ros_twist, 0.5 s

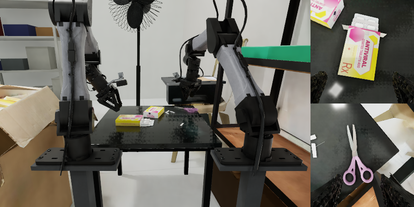R 495 -137 73, 15 9 -98, 72 -69 5, 57. L 301 190 74, -2 -59 -81, -99 -9 9, 94. Camera -423 26 280, 97 1 -26, 1 -100 -1

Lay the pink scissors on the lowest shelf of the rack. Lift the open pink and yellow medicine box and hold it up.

right_twist: {linear: {x: 0.005, y: 0.000, z: -0.005}, angular: {x: 0.00, y: 0.00, z: 0.01}}
right_gripper: {position: 0.056}
left_twist: {linear: {x: 0.001, y: -0.001, z: -0.004}, angular: {x: -0.01, y: 0.01, z: -0.03}}
left_gripper: {position: 0.094}
